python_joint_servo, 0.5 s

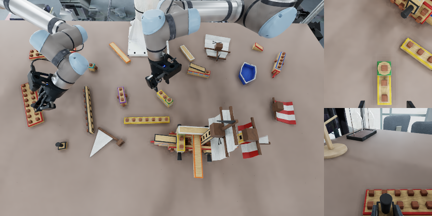R joints 30 -75 99 -113 67 135, 482 -510 66, 35 -76 -54, -91 -42 0, 31. L joints -24 -137 -94 -79 -95 -110, 409 57 100, 17 13 -98, 61 -79 0, 68. Camera 803 7 704, -42 7 -91, 6 100 5
right.servo_j([0.516, -1.303, 1.732, -1.977, 1.171, 2.350])
right.gripper.move(0.031)
left.servo_j([-0.420, -2.384, -1.647, -1.372, -1.658, -1.915])
left.gripper.move(0.068)

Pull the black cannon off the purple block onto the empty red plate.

right.servo_j([0.525, -1.312, 1.728, -1.963, 1.171, 2.340])
right.gripper.move(0.000)
left.gripper.move(0.067)
